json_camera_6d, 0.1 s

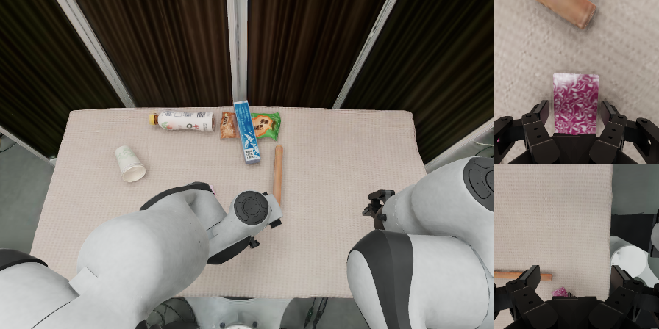R 246 144 600, -1 38 93, -5 93 -38, 85. L -11 187 894, -6 32 95, 42 87 -26, 64. Camera 914, 1 -39 -92
{"right": {"position": [0.246, 0.144, 0.600], "rotation": [0.999, 0.050, -0.006, -0.048, 0.925, -0.377], "gripper": 0.085}, "left": {"position": [-0.011, 0.187, 0.894], "rotation": [0.907, -0.379, 0.185, 0.418, 0.869, -0.264], "gripper": 0.064}}

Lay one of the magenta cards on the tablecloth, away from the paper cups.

{"right": {"position": [0.246, 0.144, 0.600], "rotation": [0.999, 0.050, -0.007, -0.048, 0.925, -0.377], "gripper": 0.085}, "left": {"position": [-0.010, 0.184, 0.891], "rotation": [0.910, -0.377, 0.170, 0.411, 0.873, -0.262], "gripper": 0.076}}
